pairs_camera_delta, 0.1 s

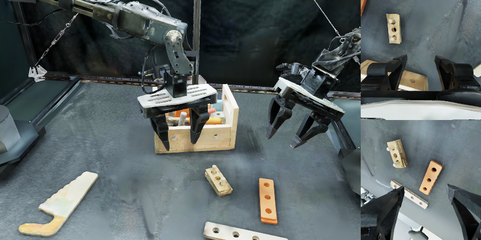R 211 37 597, -45 80 40, 88 32 35, 60. L -1 45 599, 2 85 53, -92 23 -33, 51. Camera 480, 0 -83 -55

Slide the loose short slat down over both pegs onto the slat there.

done
